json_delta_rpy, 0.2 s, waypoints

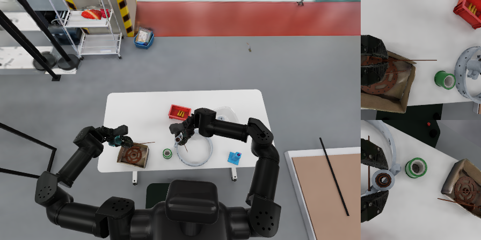R 426 33 108, -14 38 -91, 94 35 0, 42. L 407 322 102, 2 -47 -88, -99 -13 5, 8. Camera 69 41 1227, 41 -2 -91, -2 -100 2

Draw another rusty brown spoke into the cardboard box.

{"right": {"position": {"x": -2.4, "y": -3.0, "z": 0.0}, "rotation": {"roll": 0.0, "pitch": 0.0, "yaw": 5.5}, "grip": 0.00}, "left": {"position": {"x": -15.4, "y": 26.4, "z": 4.3}, "rotation": {"roll": 1.0, "pitch": -0.6, "yaw": 3.4}, "grip": 0.00}}
